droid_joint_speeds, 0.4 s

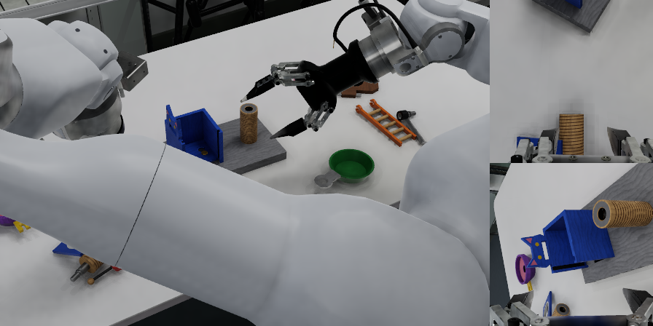R joints -24 42 -12 104 153 -26 42, 530 -25 122, 38 76 -53, -23 -48 -85, 88. L joints -62 -45 112 -97 -76 41 28, 505 220 72, 14 -16 -98, -89 -46 -5, 48. Camera -211 454 807, 64 -39 -66, -52 -85 0

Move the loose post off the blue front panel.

[0.00, 0.00, 0.00, 0.00, 0.00, 0.00, 0.00, 0.00, -0.10, -0.48, 0.37, 0.27, -0.11, -0.01, 0.36, 0.46]
